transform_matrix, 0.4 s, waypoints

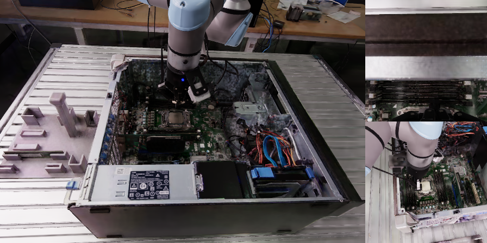R 333 -57 46, -17 0 -99, 0 100 0, 0. Camera 813 -105 496, -67 10 -74, 6 100 8
matrix: -0.986 0.001 -0.169 0.333 0.001 1.000 -0.002 -0.057 0.169 -0.002 -0.986 0.046; gripper: 0.000

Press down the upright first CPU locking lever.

matrix: -0.985 0.000 -0.172 0.333 0.000 1.000 0.001 -0.056 0.172 0.001 -0.985 0.049
